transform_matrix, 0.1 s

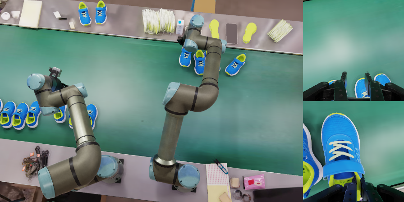R 816 -141 59, 2 13 -99, 18 97 13, 7. L 399 508 229, 33 -9 -94, -26 -97 0, 35. Camera -132 -39 1714, 32 4 -95, 12 -99 0
right matrix: -0.984 0.177 0.024 0.816 0.179 0.975 0.132 -0.141 0.000 0.134 -0.991 0.059; gripper: 0.007
left matrix: 0.910 -0.257 0.326 0.399 -0.242 -0.966 -0.088 0.508 0.337 0.001 -0.941 0.229; gripper: 0.035

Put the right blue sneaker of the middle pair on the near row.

right matrix: -0.997 0.074 0.019 0.805 0.076 0.989 0.128 -0.119 -0.009 0.129 -0.992 0.060; gripper: 0.000
left matrix: 0.910 -0.257 0.326 0.399 -0.241 -0.967 -0.087 0.509 0.337 0.001 -0.941 0.229; gripper: 0.036
